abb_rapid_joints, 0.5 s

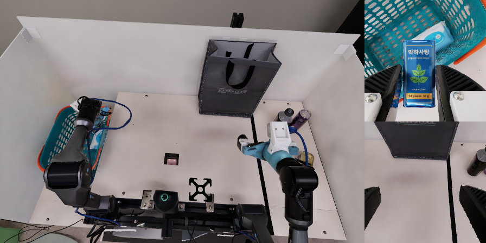R joints 1 41 -67 1 70 -1, 207 -276 467, 77 5 -64, 6 -100 0, 96. L joints 5 87 -69 21 64 -56, 320 395 282, 20 34 -92, 81 -58 -4, 39. Camera -131 -11 1084, 53 0 -85, 5 -100 3
T_ROB_R: MoveAbsJ [0.7,41.4,-66.7,1.0,69.7,-1.1], vmax, fine, tool0;
T_ROB_R: g_MoveTo 95.6;
T_ROB_L: MoveAbsJ [5.4,86.8,-69.2,20.7,64.4,-55.9], vmax, fine, tool0;
T_ROB_L: g_MoveTo 38.9;

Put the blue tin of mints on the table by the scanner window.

T_ROB_L: MoveAbsJ [-24.7,81.0,-60.9,22.4,63.1,-61.7], vmax, fine, tool0;
T_ROB_L: g_MoveTo 0.0;
